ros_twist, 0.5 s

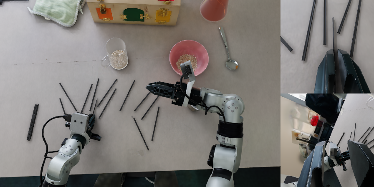R 335 -17 201, 22 97 -9, 35 -16 -92, 28. L 273 179 10, 76 -20 -61, -20 -98 7, 6. Camera 158 2 860, 23 2 -97, 4 -100 -1

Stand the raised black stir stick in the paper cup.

right_twist: {linear: {x: 0.000, y: 0.000, z: 0.000}, angular: {x: 0.00, y: 0.00, z: 0.00}}
right_gripper: {position: 0.028}
left_twist: {linear: {x: 0.002, y: -0.009, z: 0.020}, angular: {x: -0.07, y: -0.04, z: -0.06}}
left_gripper: {position: 0.000}
